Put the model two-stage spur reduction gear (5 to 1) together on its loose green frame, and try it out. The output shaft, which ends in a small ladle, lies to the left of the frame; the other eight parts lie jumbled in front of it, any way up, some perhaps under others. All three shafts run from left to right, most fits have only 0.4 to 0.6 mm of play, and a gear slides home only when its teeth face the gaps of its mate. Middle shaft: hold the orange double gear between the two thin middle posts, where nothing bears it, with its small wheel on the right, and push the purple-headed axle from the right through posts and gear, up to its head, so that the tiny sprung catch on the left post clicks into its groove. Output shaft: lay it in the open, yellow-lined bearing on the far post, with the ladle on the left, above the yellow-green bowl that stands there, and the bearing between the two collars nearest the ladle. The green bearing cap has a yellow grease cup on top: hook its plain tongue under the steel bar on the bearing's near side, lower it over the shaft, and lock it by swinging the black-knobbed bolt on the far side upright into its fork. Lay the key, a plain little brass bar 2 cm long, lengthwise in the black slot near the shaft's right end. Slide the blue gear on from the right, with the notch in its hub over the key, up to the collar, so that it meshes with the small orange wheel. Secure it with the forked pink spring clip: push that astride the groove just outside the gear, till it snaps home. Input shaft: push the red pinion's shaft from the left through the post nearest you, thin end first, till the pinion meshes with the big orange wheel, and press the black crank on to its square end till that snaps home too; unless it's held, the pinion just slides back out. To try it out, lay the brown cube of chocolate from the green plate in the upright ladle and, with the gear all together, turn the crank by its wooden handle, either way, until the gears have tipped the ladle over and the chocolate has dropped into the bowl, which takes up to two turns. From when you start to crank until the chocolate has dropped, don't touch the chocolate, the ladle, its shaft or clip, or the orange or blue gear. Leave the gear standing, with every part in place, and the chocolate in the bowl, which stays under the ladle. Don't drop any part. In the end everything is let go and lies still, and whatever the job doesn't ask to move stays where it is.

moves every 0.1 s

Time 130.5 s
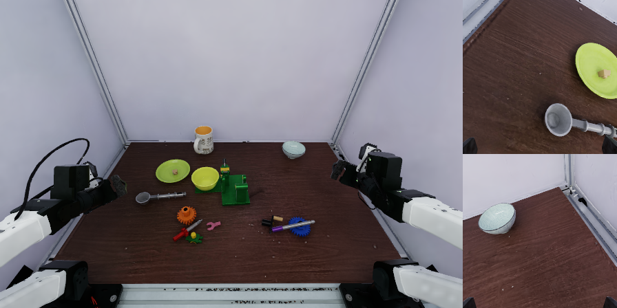C539 R602622378510543590595523478095 L399634364494562578588467533095

R493506495494495497500 L507501496496505502500
R485513490487490495500 L514503492492509504500
R471509485482482491500 L529495491489518507500
R459499484480475489500 L541482493489526510500
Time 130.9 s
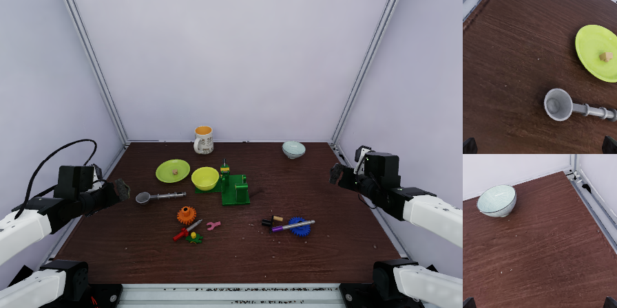C539 R598625375505553585597518484095 L404635361499568573592472527095

R449489482480469487500 L549469495491531511500
R448487478479467486500 L553466493491534512500
R449491472478466485500 L554469487491535512500
R451496467477465484500 L553472483490535513500
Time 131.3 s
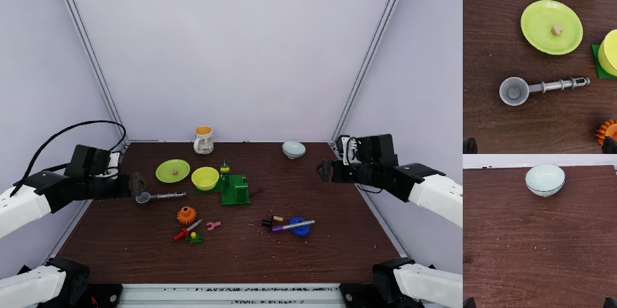C539 R582616372485565575599507513095 L421625360516574565598483496095

R453497463478465484500 L552473480490536513500
R455495461479465485500 L551474478490536513500
R459492461481466486500 L550472477492535512460
R462489462483468488500 L548472476494535512460
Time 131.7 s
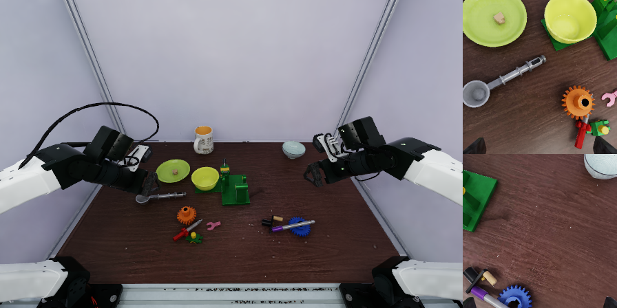C539 R567612364473579555590500544095 L439617356527582550593492463069

R468489464485471489460 L543476476495532510469
R472491467487474490460 L538477478495529509494
R478493472489478492469 L530481481496523507500
R482494476491482493494 L526482484498520506500
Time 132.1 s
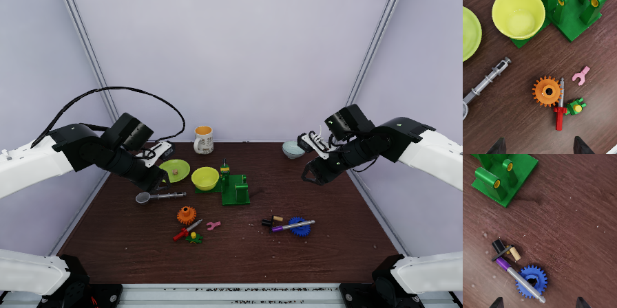C539 R558608357468586540577499564052 L451611351533586539580497440051

R487495482494486495500 L518486488499514504500
R490496487496490496500 L513488491499510502500
R494498491497493498500 L507491495500506501500
R497499494498495498500 L504492497500504500500
